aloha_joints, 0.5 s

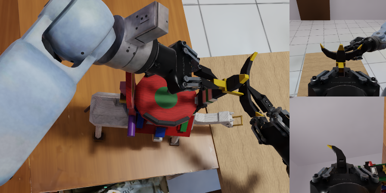R joints -57 40 -7 106 142 -7 -24, 510 -89 294, 76 61 21, 2 31 -95, 24. L joints -13 -49 42 -80 -46 20 64, 521 -16 316, -7 -84 -54, -100 8 1, 13. Camera 294 213 872, 34 -16 -93, -6 -99 14
[-0.228, -0.851, 0.726, -1.391, -0.808, 0.342, 1.124, 0.13, -0.988, 0.698, -0.119, 1.859, 2.486, -0.129, -0.426, 0.23]

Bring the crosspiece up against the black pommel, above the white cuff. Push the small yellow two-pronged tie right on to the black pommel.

[-0.228, -0.851, 0.726, -1.391, -0.808, 0.342, 1.124, 0.00, -0.984, 0.708, -0.122, 1.856, 2.481, -0.128, -0.426, 0.00]
